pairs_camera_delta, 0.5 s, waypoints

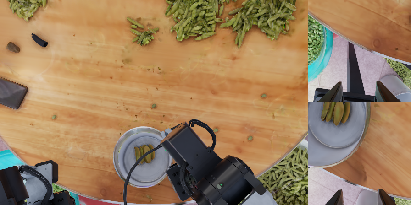R 68 151 663, -16 16 98, 88 -43 21, 32. L -198 225 660, 12 10 99, 96 -28 -9, 32. Camera 836, -6 -26 -96

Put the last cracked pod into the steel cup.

R: position x=+3 y=+3 z=+0 rotation rx=-0.5 ry=+0.2 rz=-0.3 | L: position x=+0 y=+0 z=+0 rotation rx=+0.0 ry=+0.0 rz=+0.1 grip=+1
